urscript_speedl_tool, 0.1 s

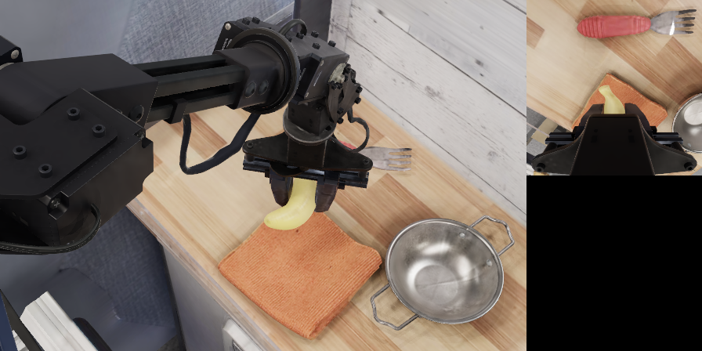R 34 540 339, 0 100 0, 98 0 -18, 21. Camera 605, 0 84 55, 100 0 0

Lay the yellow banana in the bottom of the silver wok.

speedl(in_tool([-0.022, 0.093, -0.010, 0.00, 0.02, 0.29]), a=5)
rq_move(255)
